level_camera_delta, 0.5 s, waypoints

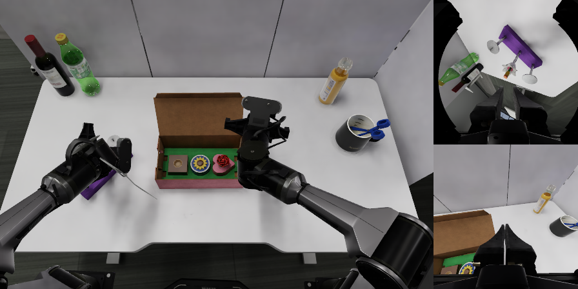R 103 618 399, 15 50 85, 98 1 -18, 0. L -327 663 309, -51 77 38, -6 41 -91, 20. Camera 853, 0 89 45, 100 0 0

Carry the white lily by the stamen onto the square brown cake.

R500500500 L501500511504470459501
